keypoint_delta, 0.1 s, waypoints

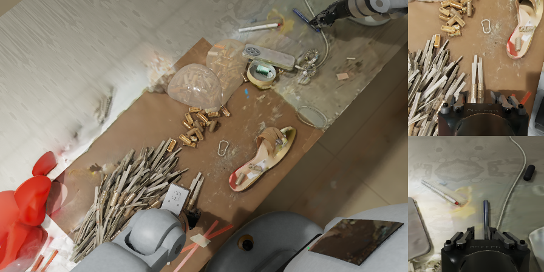R 334 965 684, -34 87 36, 74 0 68, 25. L -44 958 124, 15 94 32, 91 -1 -40, 45. Camera 1018, 0 95 31, 100 0 0

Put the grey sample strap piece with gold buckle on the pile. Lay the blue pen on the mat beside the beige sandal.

R502504507496500496503500502 L497504498501501499492500502
